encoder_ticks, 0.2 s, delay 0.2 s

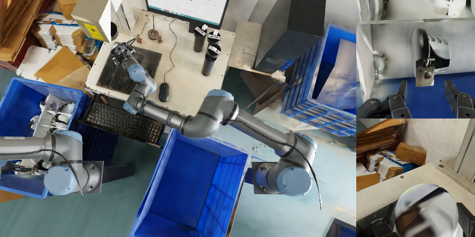R joints -28 -173 -25 -12 65 7, 707 346 68, 74 50 -45, 59 -80 8, 76. L joints 8 -132 -122 -25 98 107, 31 929 -166, -12 -18 -98, -17 -96 20, 50. Camera 70 2 979, 24 0 -97, 1 -100 0
1734,77,1768,1913,2790,2133,76,2136,546,658,1760,3159,3266,50

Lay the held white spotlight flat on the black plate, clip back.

1734,73,1771,1914,2790,2133,36,2136,546,658,1760,3158,3266,50
